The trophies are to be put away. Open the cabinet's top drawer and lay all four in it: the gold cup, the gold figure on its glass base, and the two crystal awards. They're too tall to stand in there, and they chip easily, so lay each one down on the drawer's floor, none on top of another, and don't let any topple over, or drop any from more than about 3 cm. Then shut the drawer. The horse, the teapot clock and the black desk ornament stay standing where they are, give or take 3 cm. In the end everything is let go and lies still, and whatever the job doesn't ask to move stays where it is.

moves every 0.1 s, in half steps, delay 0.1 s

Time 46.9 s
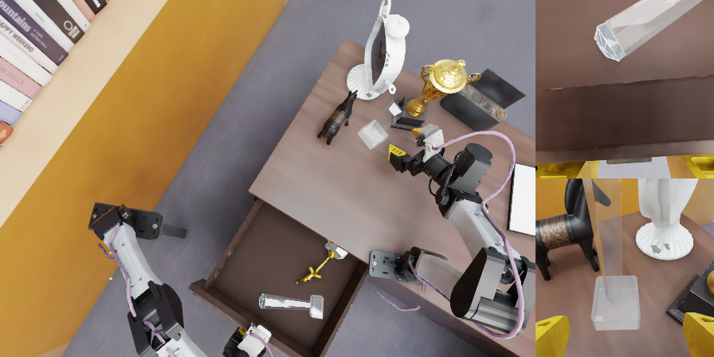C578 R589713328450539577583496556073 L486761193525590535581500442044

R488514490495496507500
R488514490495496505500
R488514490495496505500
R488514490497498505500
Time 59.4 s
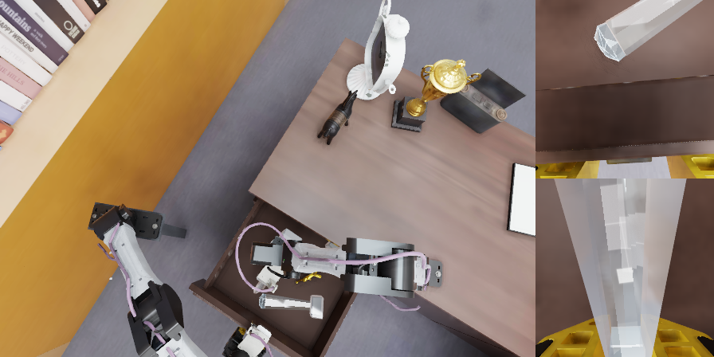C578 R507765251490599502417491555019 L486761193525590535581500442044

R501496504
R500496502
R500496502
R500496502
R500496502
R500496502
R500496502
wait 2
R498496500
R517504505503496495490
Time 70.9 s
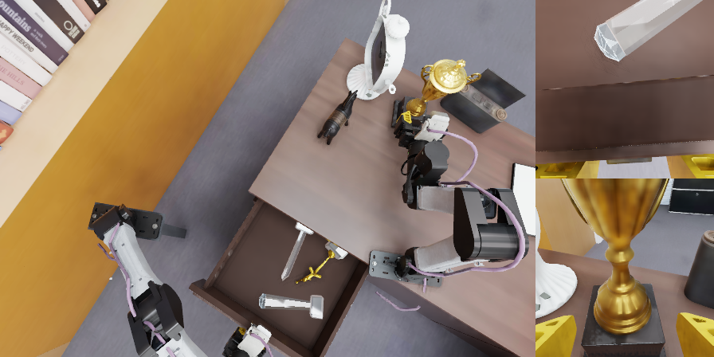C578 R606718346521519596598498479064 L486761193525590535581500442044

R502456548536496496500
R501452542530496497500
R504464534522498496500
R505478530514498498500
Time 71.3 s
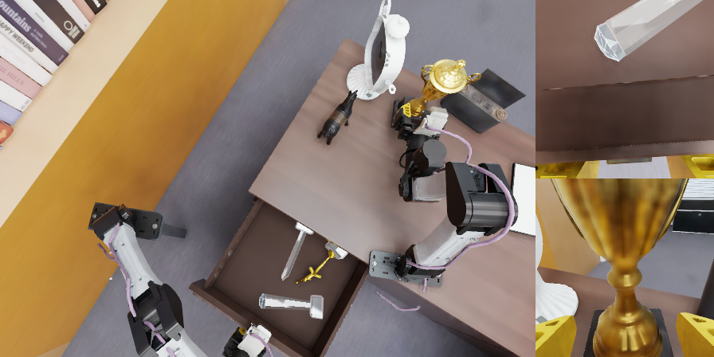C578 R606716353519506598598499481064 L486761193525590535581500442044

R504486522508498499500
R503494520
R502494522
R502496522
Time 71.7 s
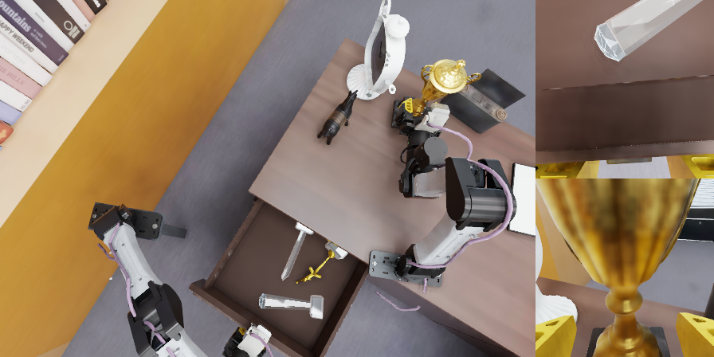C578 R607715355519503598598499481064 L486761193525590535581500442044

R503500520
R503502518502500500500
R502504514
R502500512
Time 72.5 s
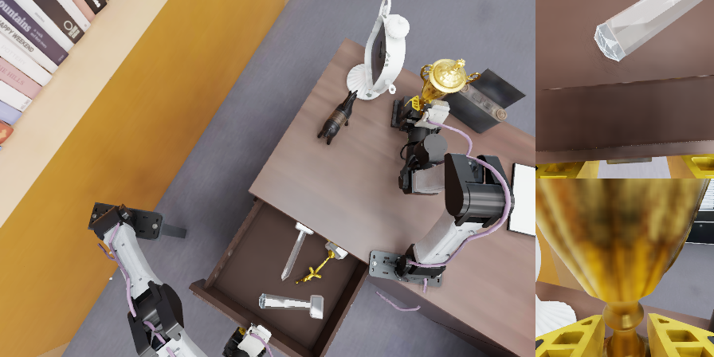C578 R607714358518500598598499482023 L486761193525590535581500442044

R501508508496500499482
R501512506494502501485
R501512506494502501485
R501512506496500501485
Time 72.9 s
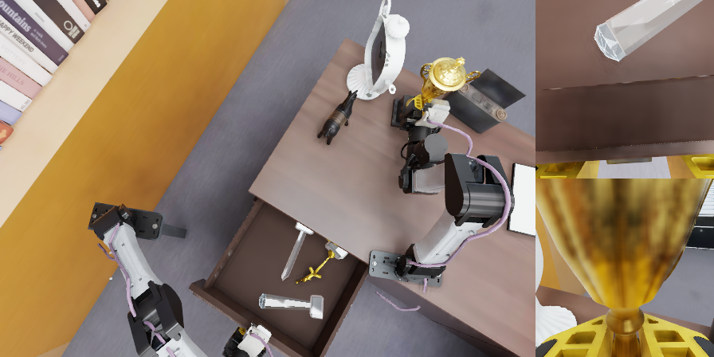C578 R607713358518498598598498482015 L486761193525590535581500442044

R501512506
R501512506
R503512506
R503512506
R503512504
R502512502
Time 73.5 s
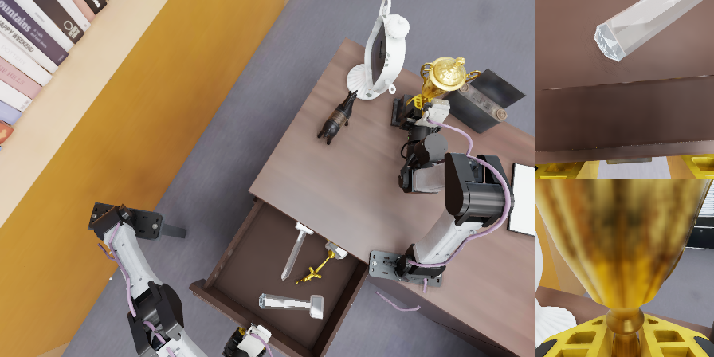C578 R607713358518498598598498482015 L486761193525590535581500442044

R502512502
R502512502
R502512502
R502512502
R502512502
R502510502
R500510502
R500510500
R500510500
R500510500
R500480500506500501490
R500450502518500501490
R501442504522500500490
R499432506524500500490
R500408502528500499490
R500382500534500498490
R496358489534498498490
R492336479534494496490
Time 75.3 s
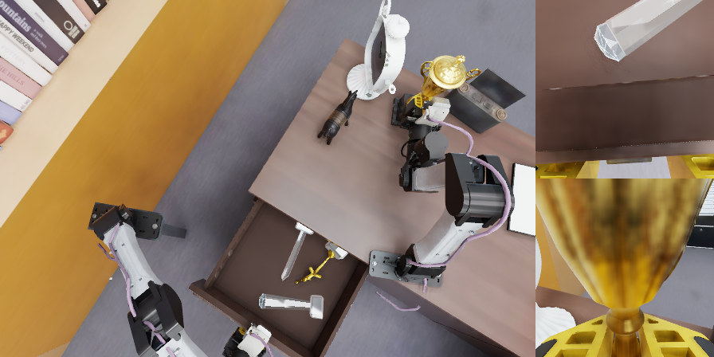C578 R607713359518499598598498482015 L486761193525590535581500442044

R494342479536494496490
R481362459533486492490
R466396443524480488490
R449420428516472485490
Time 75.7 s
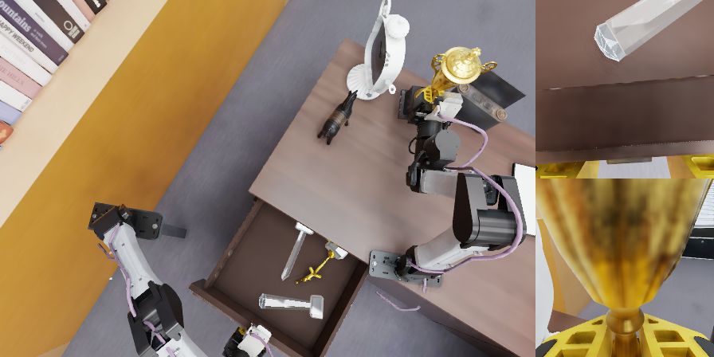C578 R607700356515494599599498485015 L486761193525590535581500442044

R436414424517466483490
R428408427523464482490
R423414430524462484490
R418426435522460484490
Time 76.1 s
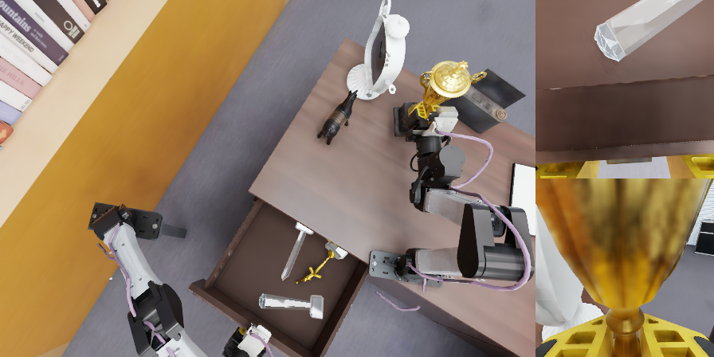C578 R601699347503499600600494497015 L486761193525590535581500442044

R412434436520456484490
R406436439520454484490
R406438439518454487490
R402438442518456489490
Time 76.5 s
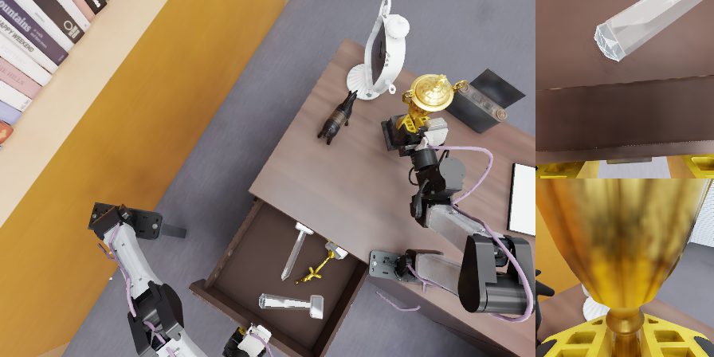C578 R589698337482503598598489518015 L486761193525590535581500442044

R402442442518456489490
R405446444518456489490
R409450445517456491490
R409450445517456491490
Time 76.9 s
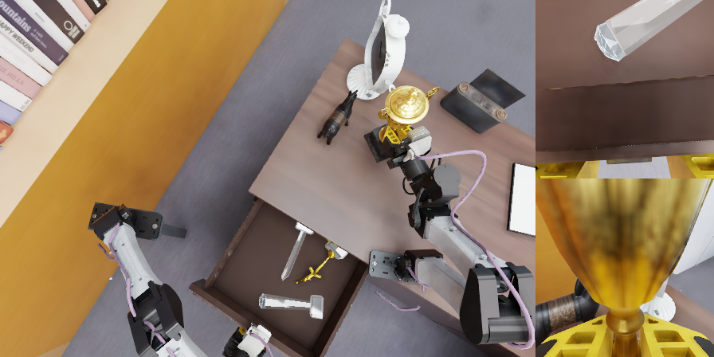C578 R577697331464506593592486536015 L486761193525590535581500442044

R409448443515456493490
R409446443517456493490
R411444443517456495490
R411440445518456497490
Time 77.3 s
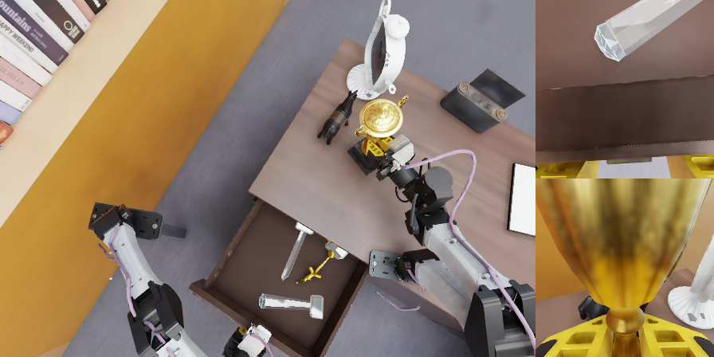C578 R562699322444514582580485557015 L486761193525590535581500442044

R413436446518456499490
R413426446520456500490
R415420446522456500490
R417418444521456502490
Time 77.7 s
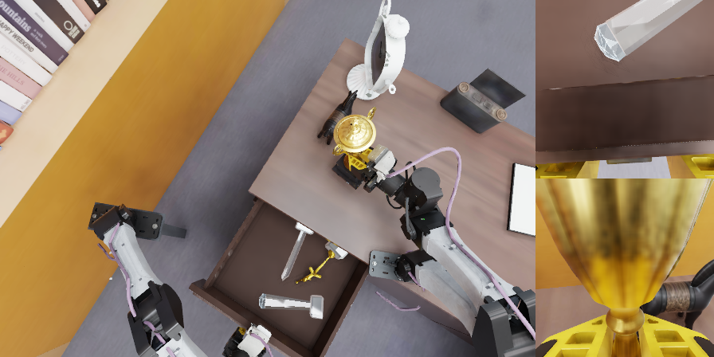C578 R550701314429521567566487574015 L486761193525590535581500442044

R417422442521456502490
R420426439519454505490
R420428437517454505490
R422428437517454507490
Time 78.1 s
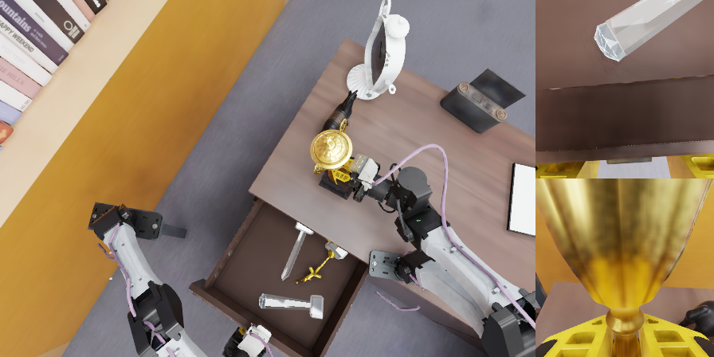C578 R538701305418527550549489586015 L486761193525590535581500442044

R421428435516452507490
R423434434516452507490
R423436434516452507490
R425438430516452507490
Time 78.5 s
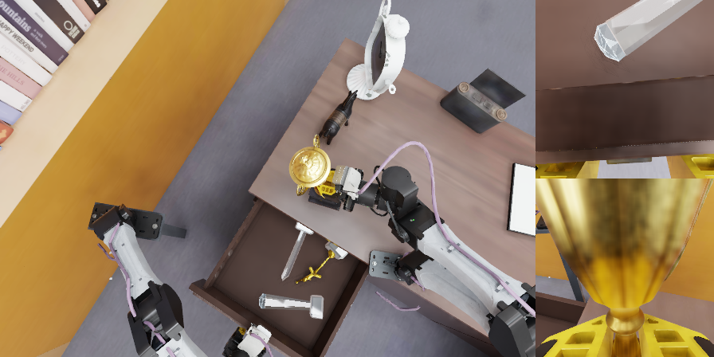C578 R528701295410532530529492595016 L486761193525590535581500442044

R426436428518450509490
R428436427518450511490
R428438427520450511490
R428440425520450513490
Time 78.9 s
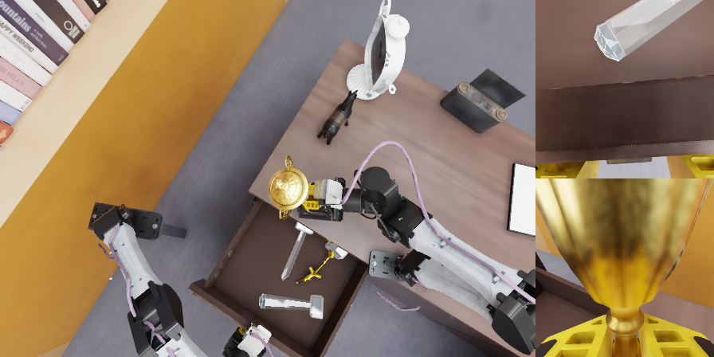C578 R518702285408537509508494600015 L486761193525590535581500442044

R430440423521450515490
R432442423519450515490
R434444422517450517490
R434452422515450518490
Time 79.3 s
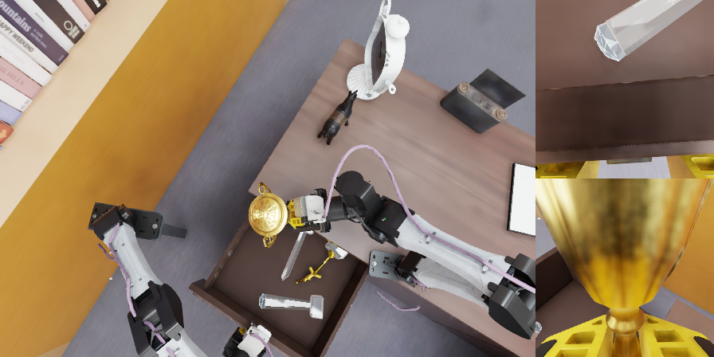C578 R509703275409541492488494599015 L486761193525590535581500442044

R435458420513450516490
R439468421511448516490
R442472423509448517490
R446480424507448517490
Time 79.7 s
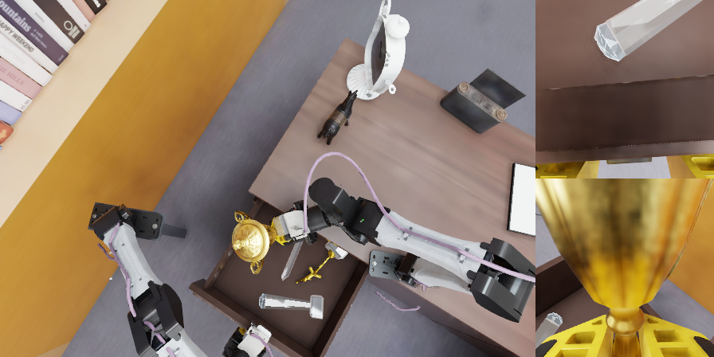C578 R500707263416546471465495593015 L486761193525590535581500442044

R448486424505448517490
R453492427503448518490
R457498430501446516490
R465506439499448516490
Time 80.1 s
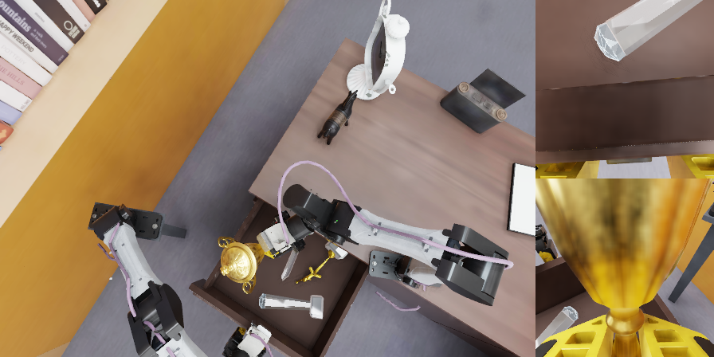C578 R493716254426550454446499584015 L486761193525590535581500442044

R472514446497448515490
R484522456495450515490
R491526463492452514490
R499528474494454513490
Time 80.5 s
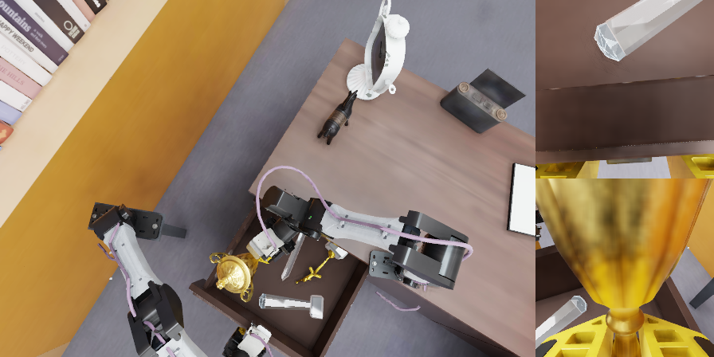C578 R490726250438552442433503574015 L486761193525590535581500442044

R505528483494456511490
R508526488503460506490
R509528494510466498490
R506522487521470492490
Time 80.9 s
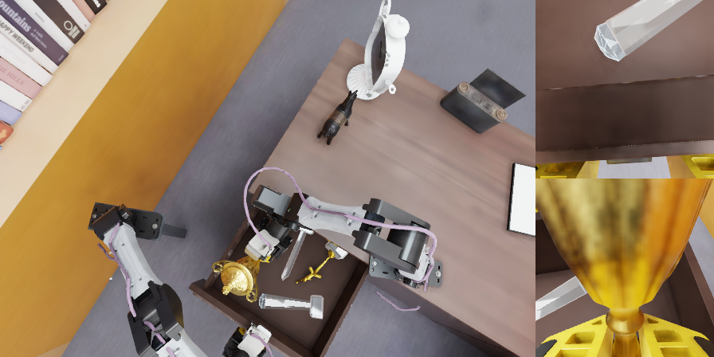C578 R490740249453557432420506560015 L486761193525590535581500442044

R502524479530474487490
R504524479532478486490
R506522479530480487490
R506518489525484490490
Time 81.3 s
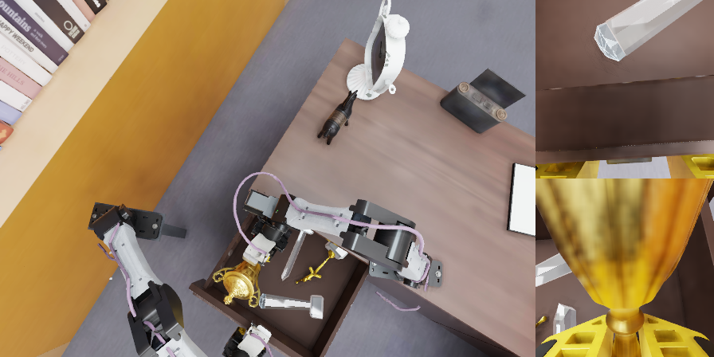C578 R491747249466570438414504551015 L486761193525590535581500442044

R503508495517490495490
R500500498514490498490
R497496494510490500490
R495494493510490500490
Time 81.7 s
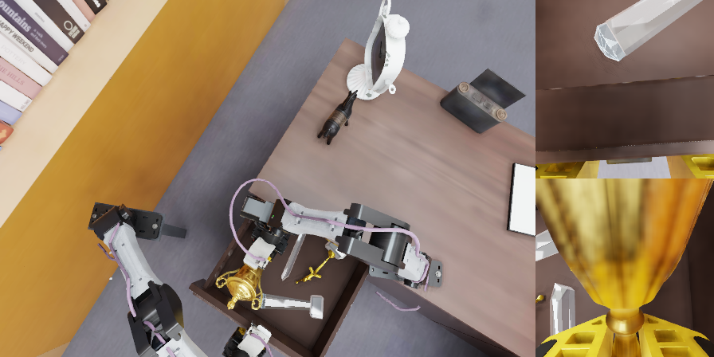C578 R493752250473579445413503549015 L486761193525590535581500442044

R494494489508490501490
R496494490508490499490
R496494490508490499490
R496490489506490501490
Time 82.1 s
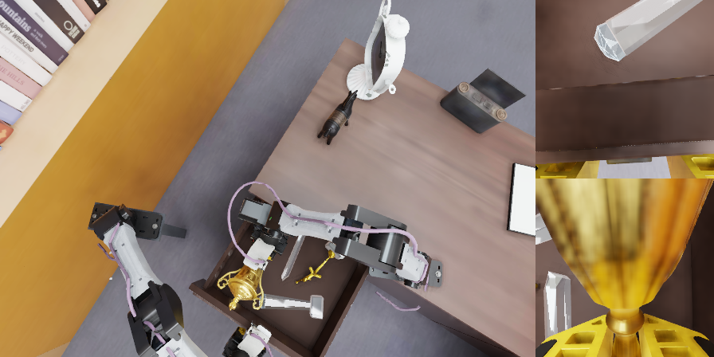C578 R493754251476584450412503547016 L486761193525590535581500442044

R496484487502492502490
R493480485499492504490
R491478483497494505490
R491476483495494505490
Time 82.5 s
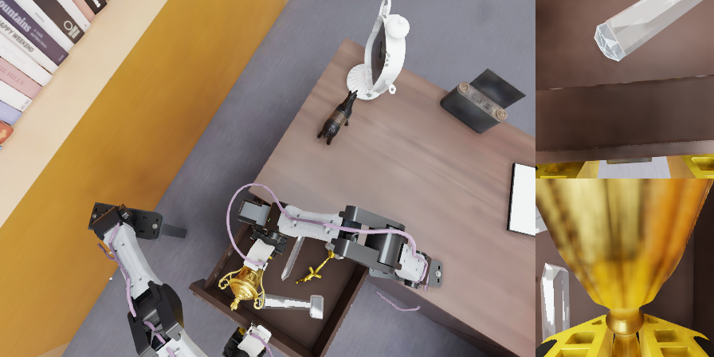C578 R494755252478586453411502545016 L486761193525590535581500442044

R491476483495494505490
R491476481495494505490
R491478481495494505490
R491478481495494505490
R491478481495494505490
R491478481495494505490
R491478481495494505490
R493478483495496505490
R496482487495498505490
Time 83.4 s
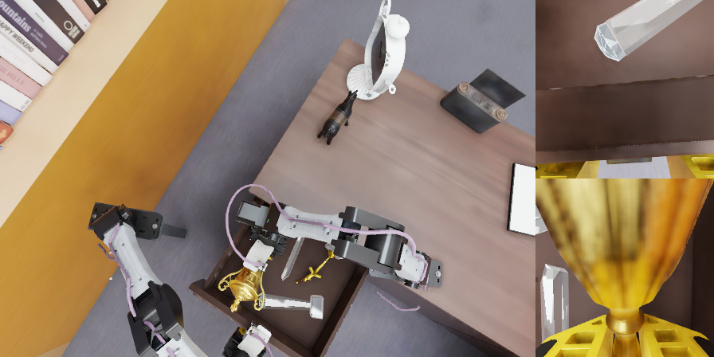C578 R493755251479586453410502544016 L486761193525590535581500442044

R497482492494500503490
R497482492494500503490
R497482492495500505490
R495482495495500505490
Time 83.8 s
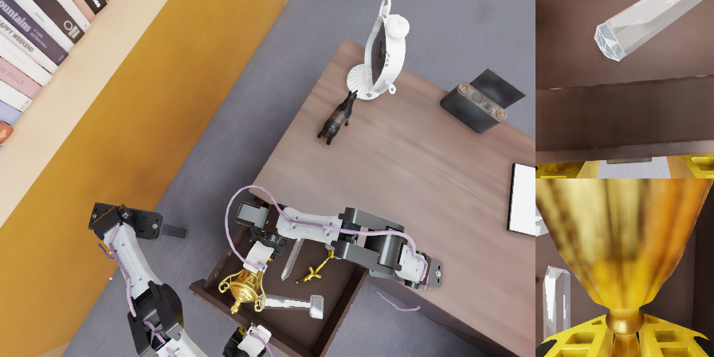C578 R493755250480586453410502543016 L486761193525590535581500442044

R493482495495500505490
R493482495495500505490
R493482495495500505490
R495484495495500505490
R495484495495500505490
R495484495495500505490
R495484495495500505490
R491490506508500509490
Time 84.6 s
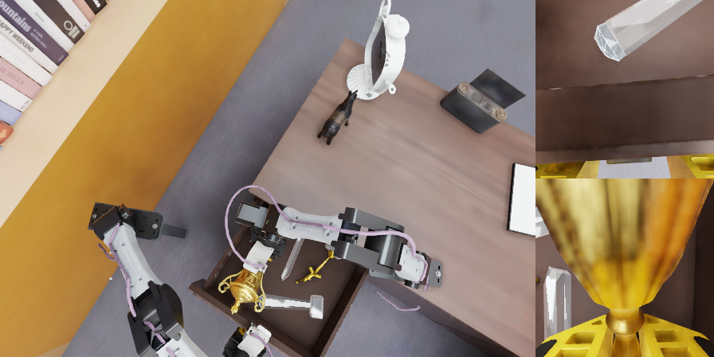C578 R493755250480586452410502543016 L486761193525590535581500442044

R489496516519500513490
R500514533532502507490
R516530546544502496490
R526536565551502487490
R528538578553502480490
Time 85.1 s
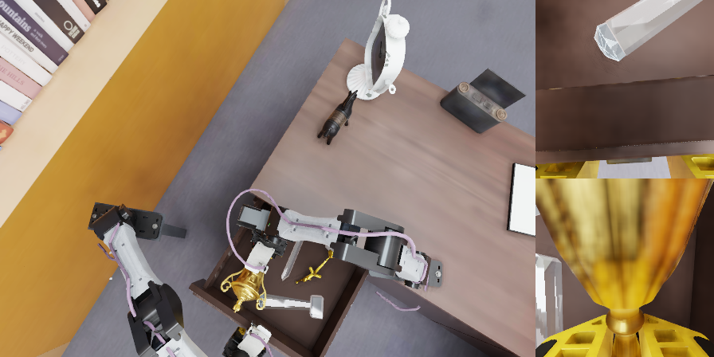C578 R494758253481591462410498543016 L486761193525590535581500442044

R530536588553504477490
R535534593554506470490
R533544586549508469490
R538554577545510468490
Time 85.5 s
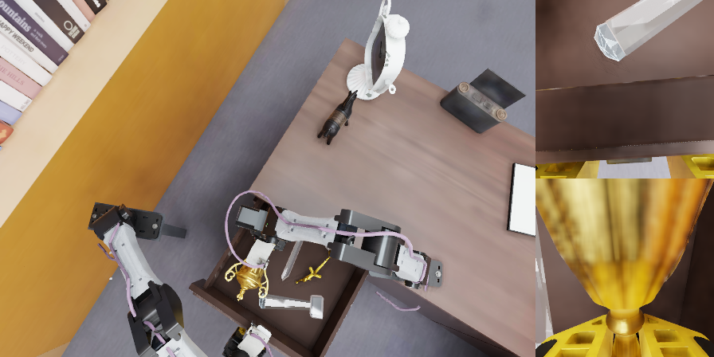C578 R496763262489598483409497542016 L486761193525590535581500442044

R534566555532508476490
R529574538522508484490
R525564526514506489490
R522552521513506492490
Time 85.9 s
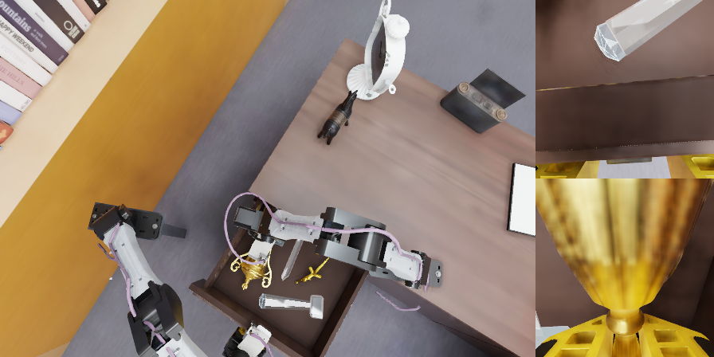C578 R500772268499600495410502543016 L486761193525590535581500442044

R524538518511506492490
R527530514509506492490
R528530511506506491526
R528530509506506491526
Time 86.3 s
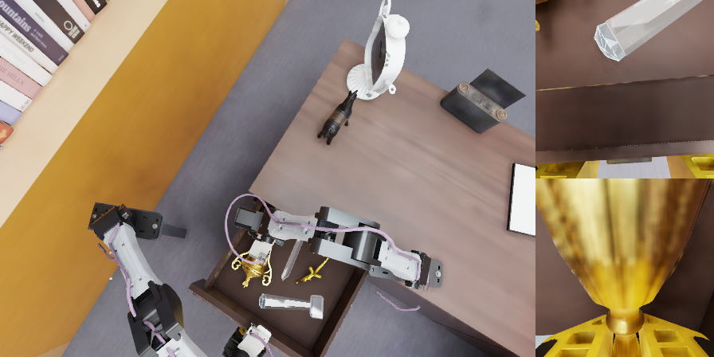C578 R500775269500600497410501543017 L486761193525590535581500442044

R528528509506504491522
R528524509506504491500
R530518509506504491500
R530514509506504491500
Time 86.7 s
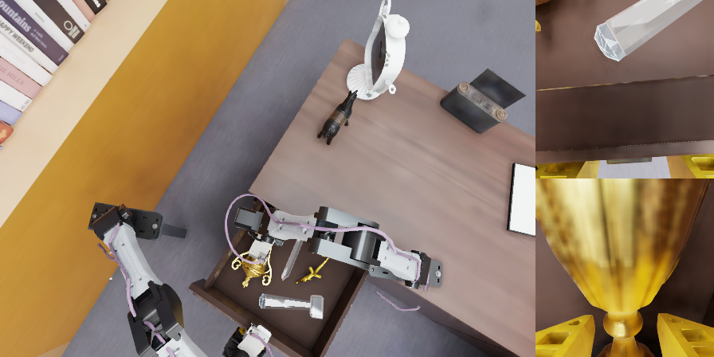C578 R500776269500600497410501543040 L486761193525590535581500442044

R529492505506504489500
R527468503506502489500
R527442501506504489500
R516416501507504493500
R512402498510508496500
R513402492512512498500
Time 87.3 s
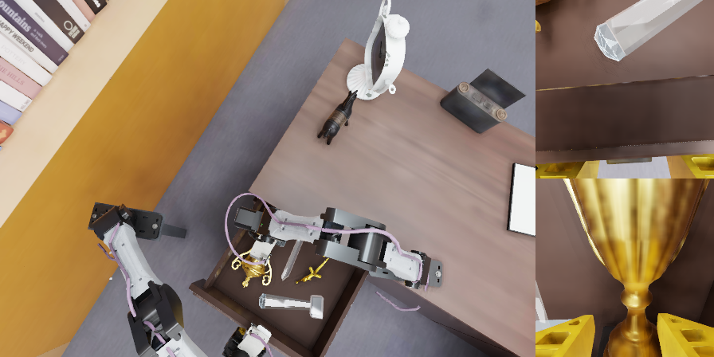C578 R501769268502600496410503544040 L486761193525590535581500442044

R527408493512520500500
R536414500513526502500
R549420514513534502500
R555424523513538504500
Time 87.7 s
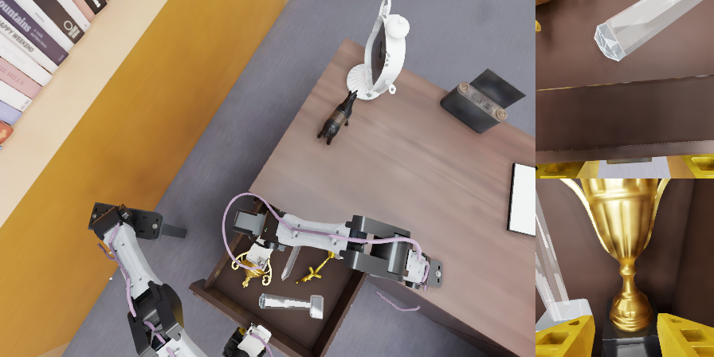C578 R500753266495600498413497549040 L486761193525590535581500442044

R560430532513542506500
R564434542514546508500
R568442553514550510500
R567448559514552510500
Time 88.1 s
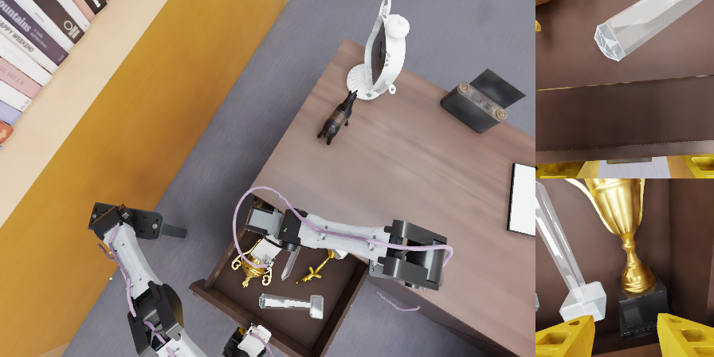C578 R505740268488599502423489563040 L486761193525590535581500442044

R570456563514552512500
R569460567514552512500
R569464569513552514500
R563464572513552518500
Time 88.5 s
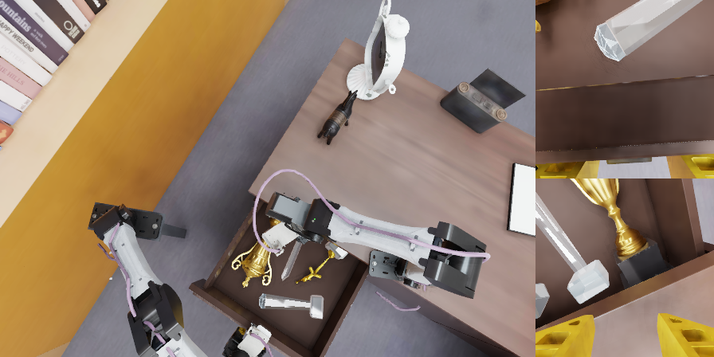C578 R513732274481598507438483576040 L486761193525590535581500442044

R564468574513552518500
R563470572514550520500
R561470572514550520500
R561474569512548520500
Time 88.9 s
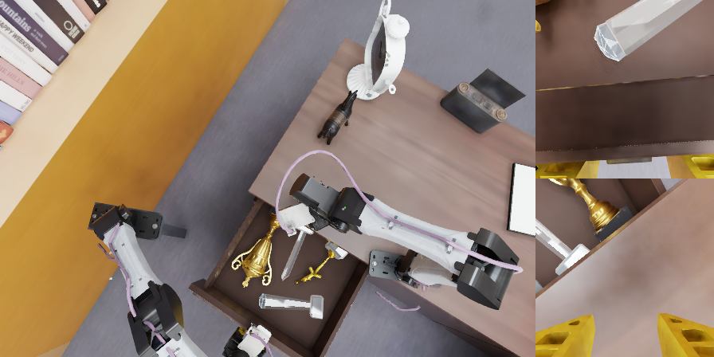C578 R522725284474595515459475588040 L486761193525590535581500442044

R542484552511538514500
R536488544509534515500
R534490541508530513500
R538490540508530513500
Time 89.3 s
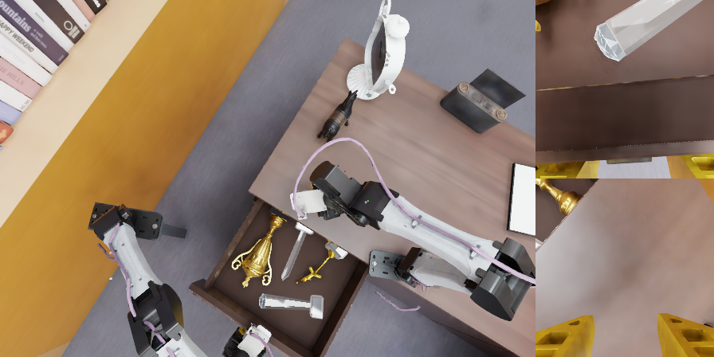C578 R530720292469592523480470593040 L486761193525590535581500442044

R531492535508526511500
R524494530508522509500
R523498526505520507500
R525500526507520507500
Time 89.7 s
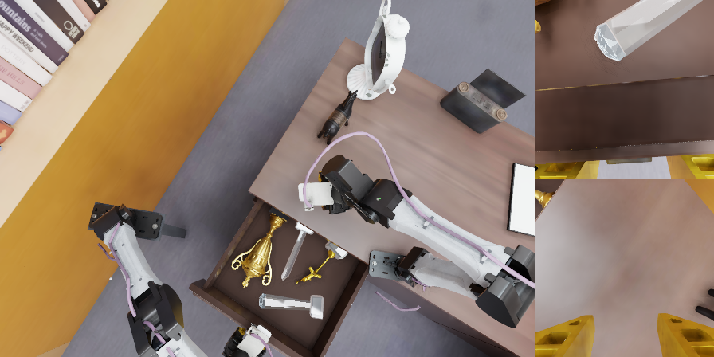C578 R533718295466590527489468594040 L486761193525590535581500442044

R525498526507520507500
R520500521507516505500
R518498523507516505500
R518500523507516505500
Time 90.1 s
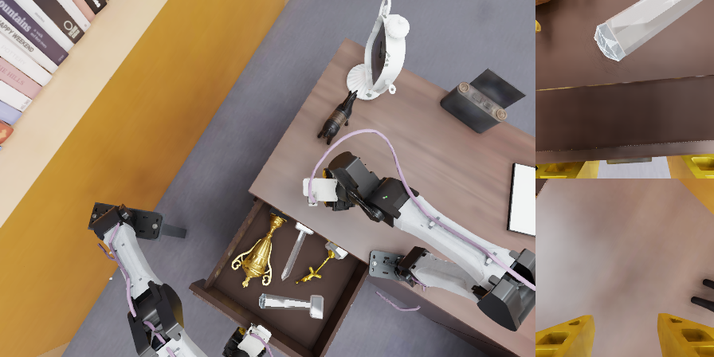C578 R536717297465589530495467594040 L486761193525590535581500442044

R521498525507518505500
R518500521507516505500
R515502518507514503500
R513506514506512501500
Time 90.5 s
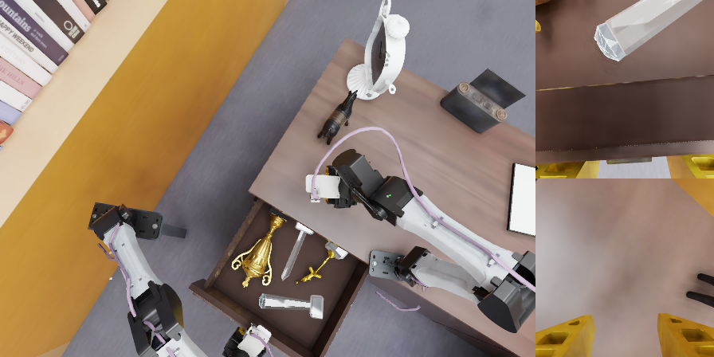C578 R537716299465588531499466594040 L486761193525590535581500442044

R512506512506510501500
R512506512506510501500
R510506512506510501500
R511506514506510501500
R511506514506510501500
R511506514506510501500
R511506514506510501500
R513506514506510501500
R510504512506510499500
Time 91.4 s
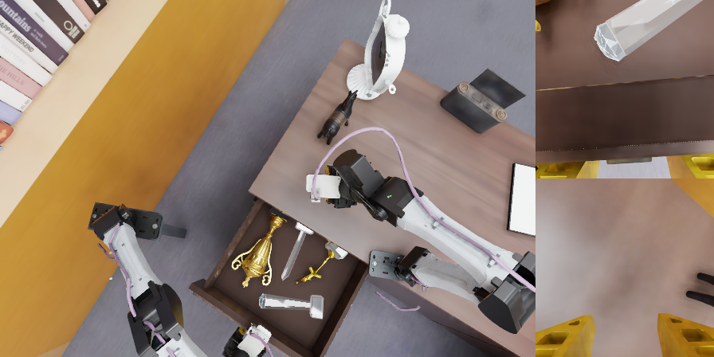C578 R537716299464588532500466594040 L486761193525590535581500442044

R508500511506508499500
R506498511506506499500
R506498509504504499500
R506500509504504499500
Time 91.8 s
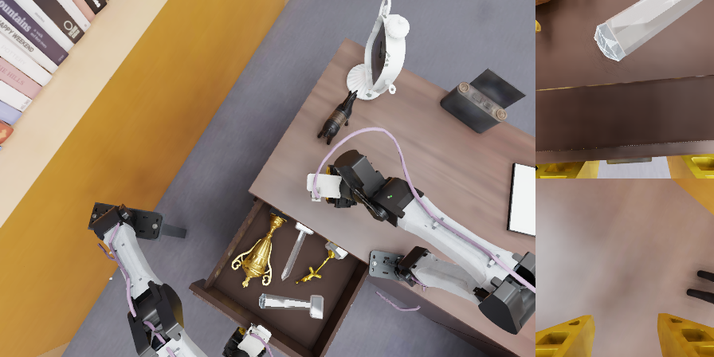C578 R538716300464587533502466594040 L486761193525590535581500442044

R508500509504504497500
R508500509504504497500
R507500507504504497500
R507500507504504497500
R507500507504504497500
R508500509504504497500
R508500509504504497500
R505500507504504497500
R505500507
R505500505
R505500505
R505500505
R503500506
R503500506
R503500506
R503500506
R503500506
R503500504
hold
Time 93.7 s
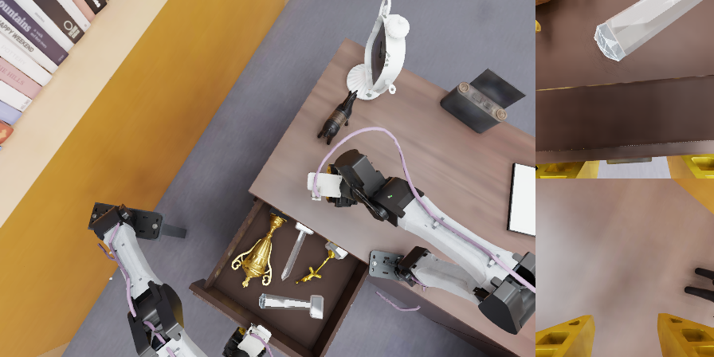C578 R538716300465587534503465594040 L486761193525590535581500442044

hold
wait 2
L509500515
L517500529502500498500
L529498550
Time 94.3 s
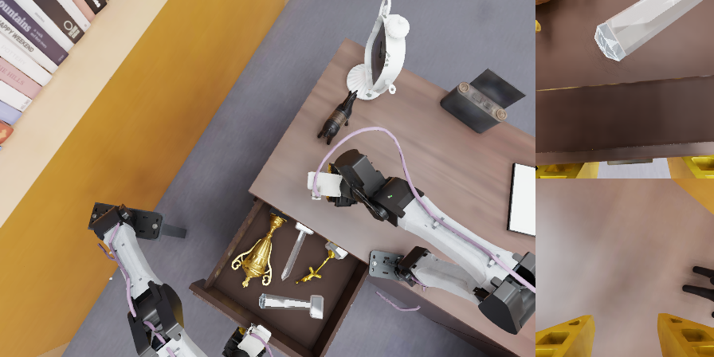C578 R538716301466587535504464593040 L486761193525590536581500442044

L547486561503500493500
L567470567502502487500
L578468586508500486500
L586468599510502486500
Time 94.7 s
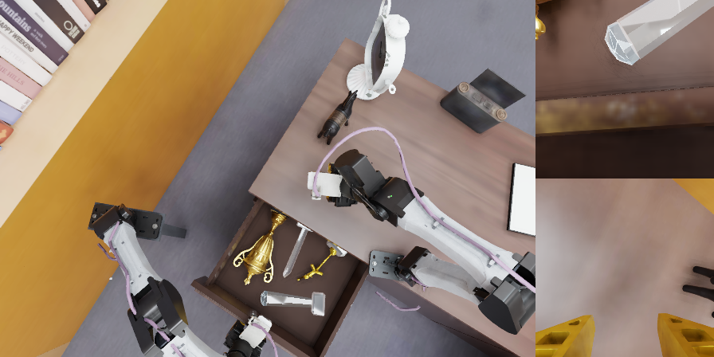C578 R538716301466587535504464593040 L487765200523590536582503442044

L590468606513502483500
L590468608515504481500
L589466604517504481500
L587466600515506481500
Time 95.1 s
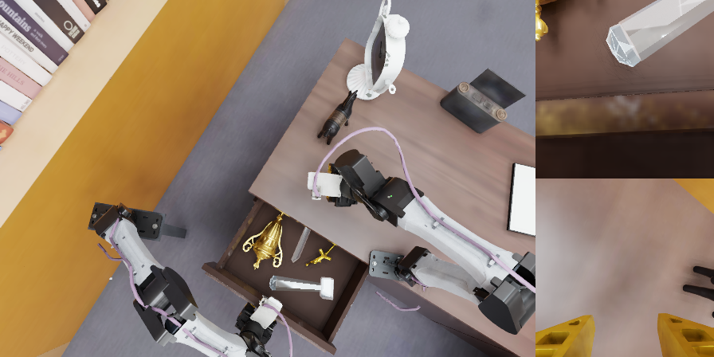C578 R538716301466587535504464593040 L494765212523590538582503444044

L584466595515506481500
L583466593513506481500
L581466593513504481500
L583464593511504482500
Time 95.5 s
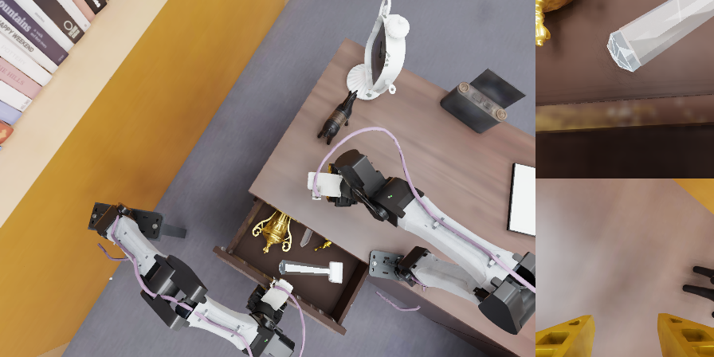C578 R538716301466587535504464593040 L502765224525588541582504443044

L584464595511504482500
L584464597511504482500
L584464599511504482500
L584464599511504482500
